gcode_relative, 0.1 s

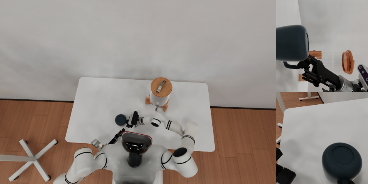R 288 68 88, 16 63 -76, 96 -27 -3, 15. L 197 93 183, 74 -67 0, 0 0 100, 44. Camera -20 -36 1354, 41 2 -91, 0 -100 -2

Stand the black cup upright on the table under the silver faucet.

T1 G91 G1 X-1.7 Y-2.2 Z4.9 A2.5 B2.1 C-1.7 S0.0
T2 G91 G1 X0.0 Y0.0 Z0.0 A0.0 B0.0 C0.0 S43.7
